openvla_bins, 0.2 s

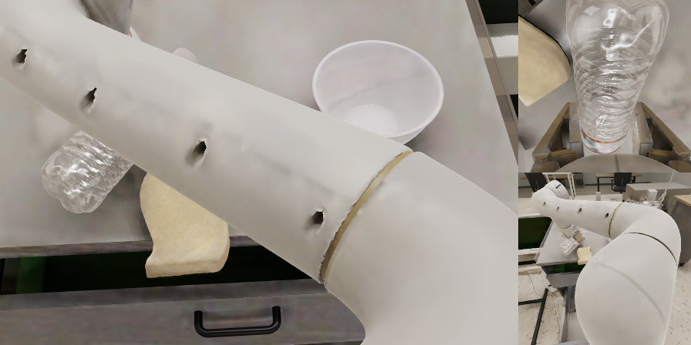R -122 -55 785, 8 27 96, -88 -43 19, 64. Camera 649, 0 -59 -81

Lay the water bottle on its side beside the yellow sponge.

128 132 134 128 128 128 36
